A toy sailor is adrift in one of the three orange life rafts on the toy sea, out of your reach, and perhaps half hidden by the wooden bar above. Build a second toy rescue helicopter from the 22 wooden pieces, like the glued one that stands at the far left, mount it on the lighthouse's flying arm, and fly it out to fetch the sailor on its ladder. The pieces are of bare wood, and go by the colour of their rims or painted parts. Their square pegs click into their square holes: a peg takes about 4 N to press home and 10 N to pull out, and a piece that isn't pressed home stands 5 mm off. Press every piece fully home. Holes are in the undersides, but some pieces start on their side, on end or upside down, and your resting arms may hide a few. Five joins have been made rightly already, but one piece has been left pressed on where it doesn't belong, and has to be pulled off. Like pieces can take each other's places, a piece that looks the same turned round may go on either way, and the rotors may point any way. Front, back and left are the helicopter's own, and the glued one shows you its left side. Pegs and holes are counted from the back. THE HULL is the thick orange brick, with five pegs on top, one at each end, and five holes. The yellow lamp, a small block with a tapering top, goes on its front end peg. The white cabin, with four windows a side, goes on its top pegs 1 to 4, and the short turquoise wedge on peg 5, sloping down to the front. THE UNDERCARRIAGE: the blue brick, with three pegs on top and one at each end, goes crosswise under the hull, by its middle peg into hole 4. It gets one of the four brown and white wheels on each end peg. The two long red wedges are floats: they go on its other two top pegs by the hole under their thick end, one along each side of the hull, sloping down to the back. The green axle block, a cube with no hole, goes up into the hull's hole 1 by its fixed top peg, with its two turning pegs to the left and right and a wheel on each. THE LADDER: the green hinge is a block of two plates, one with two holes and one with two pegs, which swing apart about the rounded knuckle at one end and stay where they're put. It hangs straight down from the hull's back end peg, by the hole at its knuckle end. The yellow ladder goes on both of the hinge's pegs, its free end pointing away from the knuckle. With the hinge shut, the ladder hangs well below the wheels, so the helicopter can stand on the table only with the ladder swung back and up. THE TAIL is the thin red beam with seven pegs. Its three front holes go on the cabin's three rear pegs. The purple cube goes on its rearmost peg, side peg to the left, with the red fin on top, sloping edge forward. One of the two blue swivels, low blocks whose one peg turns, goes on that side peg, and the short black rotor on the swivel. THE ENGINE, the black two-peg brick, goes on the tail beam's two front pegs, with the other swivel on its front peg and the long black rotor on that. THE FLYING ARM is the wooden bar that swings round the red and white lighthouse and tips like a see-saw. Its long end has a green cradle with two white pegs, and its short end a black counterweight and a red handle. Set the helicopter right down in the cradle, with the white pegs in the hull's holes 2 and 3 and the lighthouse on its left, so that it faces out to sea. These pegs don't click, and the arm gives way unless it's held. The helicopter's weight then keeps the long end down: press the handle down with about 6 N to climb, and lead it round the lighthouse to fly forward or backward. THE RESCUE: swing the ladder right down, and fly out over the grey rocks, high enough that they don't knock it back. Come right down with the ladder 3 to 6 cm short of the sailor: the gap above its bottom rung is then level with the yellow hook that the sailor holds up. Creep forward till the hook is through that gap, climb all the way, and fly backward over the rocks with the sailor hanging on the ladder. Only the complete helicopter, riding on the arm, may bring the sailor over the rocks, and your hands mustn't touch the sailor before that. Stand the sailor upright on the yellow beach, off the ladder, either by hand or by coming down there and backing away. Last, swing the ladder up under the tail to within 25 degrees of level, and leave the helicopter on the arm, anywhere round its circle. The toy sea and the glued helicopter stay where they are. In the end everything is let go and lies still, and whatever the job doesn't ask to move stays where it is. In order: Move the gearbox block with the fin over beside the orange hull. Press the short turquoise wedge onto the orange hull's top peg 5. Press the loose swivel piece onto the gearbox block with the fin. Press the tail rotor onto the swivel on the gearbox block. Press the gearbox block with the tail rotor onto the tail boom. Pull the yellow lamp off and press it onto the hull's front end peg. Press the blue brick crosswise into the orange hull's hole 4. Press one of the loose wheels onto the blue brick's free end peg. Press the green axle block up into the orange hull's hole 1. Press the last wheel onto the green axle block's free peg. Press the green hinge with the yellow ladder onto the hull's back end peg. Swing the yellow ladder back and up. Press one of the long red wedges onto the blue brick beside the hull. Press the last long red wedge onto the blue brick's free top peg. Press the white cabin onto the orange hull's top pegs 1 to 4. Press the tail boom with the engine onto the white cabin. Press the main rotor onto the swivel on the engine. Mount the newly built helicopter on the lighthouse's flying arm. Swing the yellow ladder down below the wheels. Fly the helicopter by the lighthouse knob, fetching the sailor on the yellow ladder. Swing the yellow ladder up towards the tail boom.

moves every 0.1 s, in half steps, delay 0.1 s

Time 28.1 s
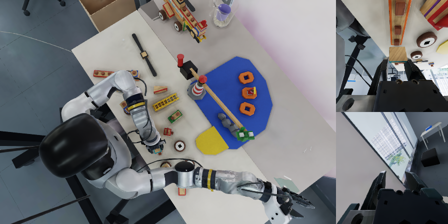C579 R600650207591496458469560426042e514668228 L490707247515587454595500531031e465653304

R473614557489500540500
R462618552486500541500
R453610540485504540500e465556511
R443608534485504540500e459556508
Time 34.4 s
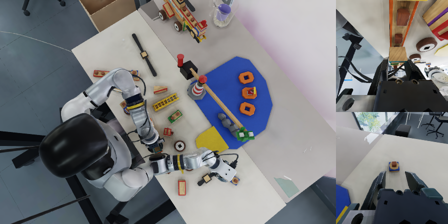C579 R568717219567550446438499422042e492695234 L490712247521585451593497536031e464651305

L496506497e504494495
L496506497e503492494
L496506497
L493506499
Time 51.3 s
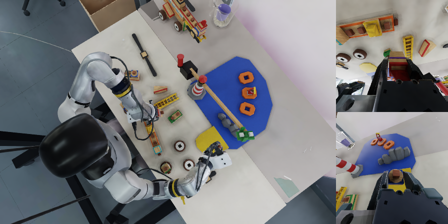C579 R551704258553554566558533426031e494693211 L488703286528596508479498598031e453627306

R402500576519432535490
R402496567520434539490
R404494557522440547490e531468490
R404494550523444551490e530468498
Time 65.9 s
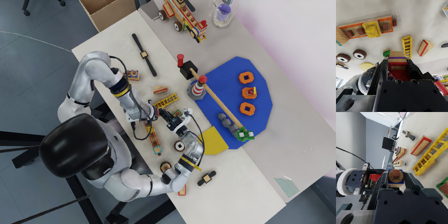C579 R493700291435515575530595507031e506684222 L488703286528596508481497598031e453626306

R467514488496494497490 L533482507501494484490
R469512489492486502490 L537480505501494484490
R469510489489476508490 L537480505501494484490
R471512488489484517490 L537480505501494484490
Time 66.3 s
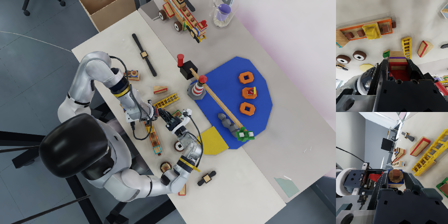C579 R493700292435517574532594507031e505685221 L488703287527596509480497598031e453626306

R471512488492498520490 L534480505501496484490
R471510488495498512490 L534480505501496484490
R472508490495490503490 L534480505501496484490
R482504491497490499490 L524486503500496487490
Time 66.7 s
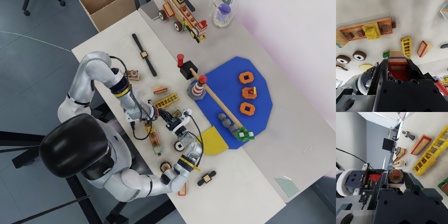C579 R493700291436514575529596506031e505685221 L488703286527596509481497598031e453626306

R493500495499494498490 L514492501500496491490
R499496498500496500490 L504498498498498496490
R506496499498498501490 L493504495498498501490
L491504496
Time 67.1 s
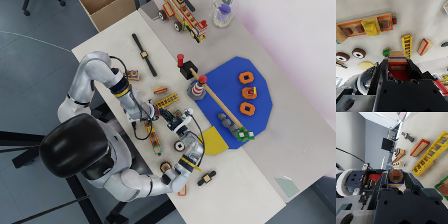C579 R494699292436516575531595507031e506684222 L489702287530595509479497598031e453626306

R496502497 L489504497
R495502498 L487506498498502505490
R495502498 L487506498498502505490
R495504498 L487506498498502505490
R494504497 L487506498498502505490
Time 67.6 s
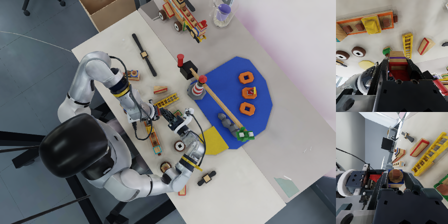C579 R495699292435516575531595506031e507683222 L489702286531595509479498598031e453626306

R495504498 L487506498
R497502499 L490504498
L493504499
L496504500
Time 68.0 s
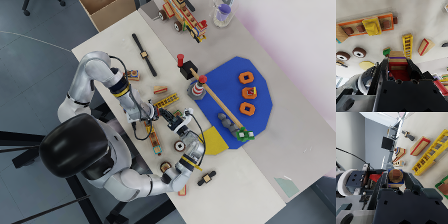C579 R494700291435516574530595506031e506684222 L489702286530595508479498598031e452626306

L496502500
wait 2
R486506496499496503490 L514492504502498495490
R473514492497494504490 L531484508502496487490
R468516490496492505490 L529484507503498489490
R463514490494490505490 L531484508502496487490
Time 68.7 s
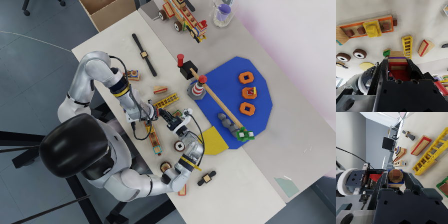C579 R493700291435514575529595507031e506684222 L488703286528596508480498598031e453626306

R468512490496492500490 L533482507501496486490
R472510490497496495490 L535482506501494486490
R472508490494486501490 L537480505501494484490
R475508491489474508490 L539478506502494483490
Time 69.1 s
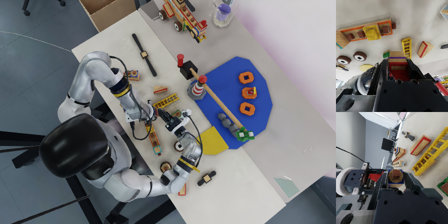C579 R492701291437516576532594507031e505685221 L487703286527596508481497598031e453626306

R475510491488484515490 L538478507502494483490
R474510489493500522490 L535480506501496484490
R473508487496500514490 L534480505501496484490
R475504491496490500490 L538478507502494483490
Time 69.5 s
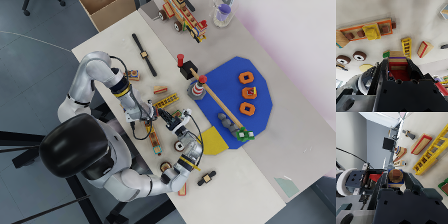C579 R492701291436513576526596506031e505685222 L487703286526596508481497598031e453626306

R486502494497488495490 L532482506502494483490
R494496497498492496490 L524486503501496488490
R502494499499496498490 L509494500499498494490
R510490502500498500490 L496500497499500498490
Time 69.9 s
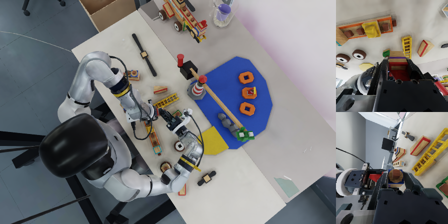C579 R493700291436515575530595506031e506684222 L488703286528596508480498598031e453626306

R507494501 L496500497
R504496498 L496502497
L494502497
L495502498
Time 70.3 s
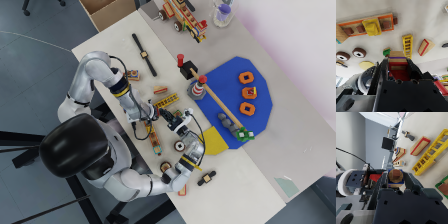C579 R494700291435515574529595506031e506684222 L489702286530595508479498598031e452626306

L494502497
L494502497
L495502498
L495502498
L496502500
L496502500
R503498501
R505498502
